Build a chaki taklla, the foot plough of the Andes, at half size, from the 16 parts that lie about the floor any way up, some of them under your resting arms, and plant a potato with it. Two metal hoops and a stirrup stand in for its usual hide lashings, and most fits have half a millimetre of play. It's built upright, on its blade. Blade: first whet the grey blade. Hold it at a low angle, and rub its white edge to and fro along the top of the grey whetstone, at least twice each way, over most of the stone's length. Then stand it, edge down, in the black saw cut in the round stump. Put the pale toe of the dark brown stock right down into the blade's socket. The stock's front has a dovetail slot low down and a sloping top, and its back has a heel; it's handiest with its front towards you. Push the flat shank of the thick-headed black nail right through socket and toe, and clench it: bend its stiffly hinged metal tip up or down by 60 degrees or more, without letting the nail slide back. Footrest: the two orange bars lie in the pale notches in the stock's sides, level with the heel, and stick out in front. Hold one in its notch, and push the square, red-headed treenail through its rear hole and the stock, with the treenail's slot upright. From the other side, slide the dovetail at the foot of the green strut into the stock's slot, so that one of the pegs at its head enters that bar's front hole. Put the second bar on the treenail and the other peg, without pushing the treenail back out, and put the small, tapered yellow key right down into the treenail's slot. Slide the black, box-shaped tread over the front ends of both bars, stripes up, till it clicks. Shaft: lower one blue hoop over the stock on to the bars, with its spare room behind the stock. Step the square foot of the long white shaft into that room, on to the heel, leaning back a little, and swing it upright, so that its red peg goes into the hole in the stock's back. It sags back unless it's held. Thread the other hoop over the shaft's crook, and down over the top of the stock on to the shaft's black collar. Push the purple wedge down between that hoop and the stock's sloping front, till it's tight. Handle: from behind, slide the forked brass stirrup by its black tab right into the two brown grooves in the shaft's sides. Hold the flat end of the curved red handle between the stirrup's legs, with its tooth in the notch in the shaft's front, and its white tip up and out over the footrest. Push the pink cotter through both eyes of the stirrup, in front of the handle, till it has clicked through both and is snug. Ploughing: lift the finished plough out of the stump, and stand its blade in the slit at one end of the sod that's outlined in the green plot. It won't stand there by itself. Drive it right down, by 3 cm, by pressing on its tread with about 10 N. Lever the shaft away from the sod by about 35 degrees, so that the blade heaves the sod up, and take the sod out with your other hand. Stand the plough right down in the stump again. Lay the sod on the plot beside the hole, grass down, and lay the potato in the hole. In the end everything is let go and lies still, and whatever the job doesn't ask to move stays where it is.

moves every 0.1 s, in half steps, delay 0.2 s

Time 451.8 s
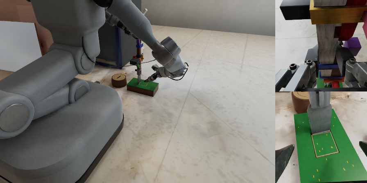C534 R520662531439559553561493579101e532566426 L508585544578553466457505410024e361522570

L504502503
L504504503
L502504504
L502506504
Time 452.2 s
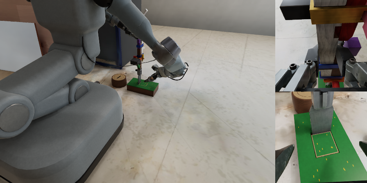C534 R520662531439559553561493579101e532566426 L509586545578553466458505410024e362522570

L501508502498500501490
L501506502
L499506503
L498506501
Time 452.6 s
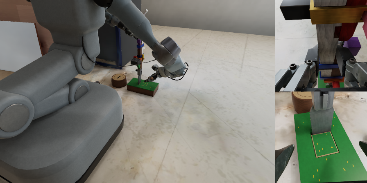C534 R520662531439559553561493579101e532566426 L509586545578552466457504410024e362523570

L498504501
L498504501
L498506501
L498506501
L498504501
L498504501
L498504501
L498504501
L498506501
L498504501
L500504500
L500504500
L498504501
L498504501
L500504500
hold
hold
L497504499
L497504499
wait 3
R498474490498498496460
R495450480498494492460
R495416471499488489460
